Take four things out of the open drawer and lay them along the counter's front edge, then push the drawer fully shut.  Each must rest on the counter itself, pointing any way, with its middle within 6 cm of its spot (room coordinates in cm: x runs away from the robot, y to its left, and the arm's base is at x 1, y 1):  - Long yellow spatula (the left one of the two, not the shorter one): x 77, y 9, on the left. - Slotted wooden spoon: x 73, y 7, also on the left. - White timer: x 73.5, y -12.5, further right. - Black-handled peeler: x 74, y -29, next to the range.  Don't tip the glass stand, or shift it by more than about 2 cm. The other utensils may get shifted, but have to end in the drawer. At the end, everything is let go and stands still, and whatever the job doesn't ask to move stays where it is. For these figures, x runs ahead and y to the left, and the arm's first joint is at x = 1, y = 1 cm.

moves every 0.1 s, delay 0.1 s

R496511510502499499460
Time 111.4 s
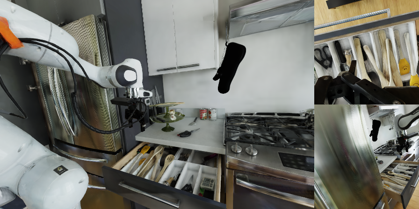C510 R467560408494600498424496565087e411476306

R492521520505498498460
R487531529507497498460
R488526523505498499460
R487527525506498499463
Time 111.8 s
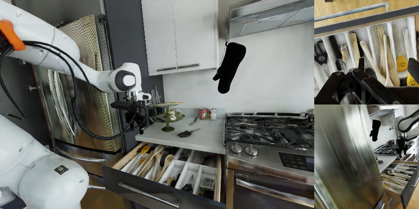C510 R466565412496600502422496563061e412475307

R487528528507498499473
R485532533508498498482
R487525525506499499491
R487526526506499499500
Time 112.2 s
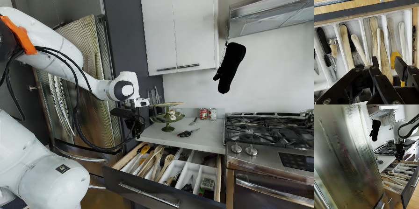C510 R462575420499600509420493560029e414474310

R487527529507499499500
R486531533508498498500
R488525525505499499500
R487527526505499499500
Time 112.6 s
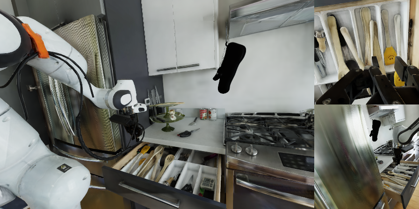C510 R459582428501599516418492557029e416473315

R487528529506499499500
R485532533508499499500
R487526525506499499500
R488529525506499499500
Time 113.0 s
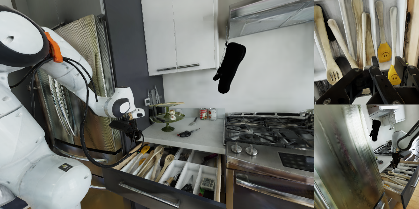C510 R456590435503597522417490554029e419473323

R488530528507499499500
R486534532508498499500
R488527524505499499500
R489531523505498499500
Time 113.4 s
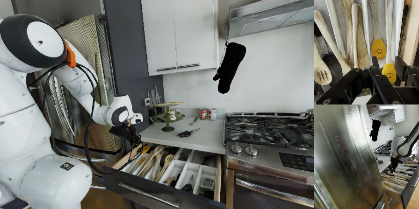C510 R453599442504596529415488552029e422473332

R491534524507498499500
R490539527508498498500
R492532520506498499500
R493536518505497498500
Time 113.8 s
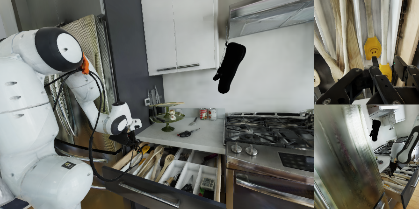C510 R451606447505594534415486550029e425474341

R495535517506497498500
R496534518506497497500
R497533517505497498500
R501529517504498499500
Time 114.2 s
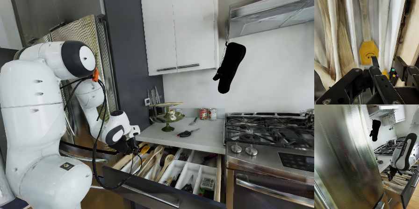C510 R448616450506592540413485547029e427478353

R505524517503499499500
R506519516
R504515516
R503512514
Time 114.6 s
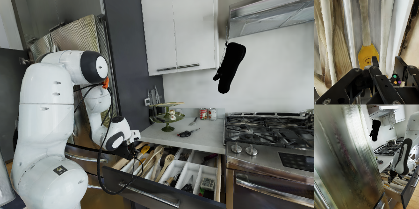C510 R448623452506591541413485546029e433482361

R502510513502499500500
R503510512
R503510511
R503508510
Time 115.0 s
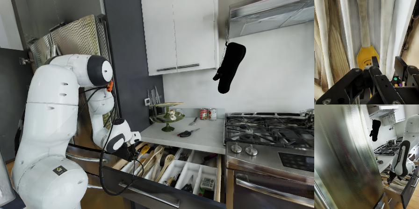C510 R448627454506591542413485546029e435484365

R503505509
R502503509
R503501508
R503500507
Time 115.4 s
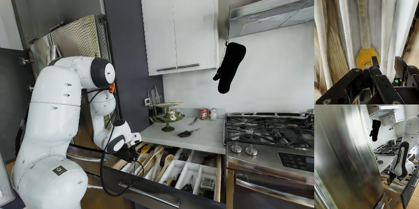C510 R448628455506591542413484546029e436485367

R503500507
R503500507
R503500507
R503500506
R502500506
R502500506
R502500506
R502500506
R502500506
R502501505
R502501504
R502501503
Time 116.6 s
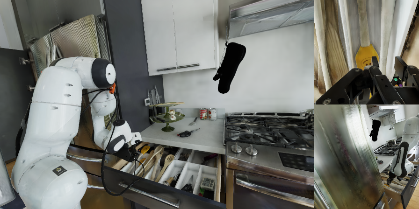C510 R448628456506590543412484545029e437485367

R501501502
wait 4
R500507504
R500514508
R500520511
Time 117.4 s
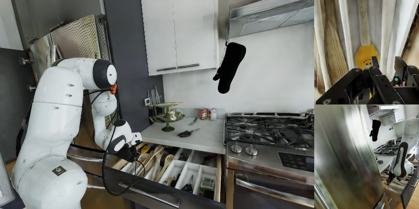C510 R448629457506590543412484545029e438487369

R500524513
R501523513
R502521511
R503517510
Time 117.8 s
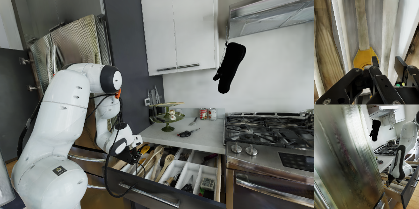C510 R448635460505590543412483545029e441491374

R503514508
R504512507
R504512506
R503509505
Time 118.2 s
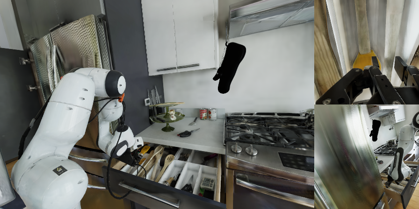C510 R449639462505590543412483545029e443494377

R502506503
R501503502500500498472
R501501501500500498472
R501500501500499498475
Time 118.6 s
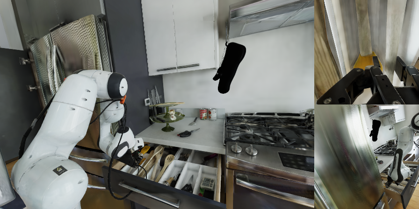C510 R449640462505590543412483545021e443496379

R501500500500500498484
R501499500500500498485
R501499500500500498485
R500494495498500500490
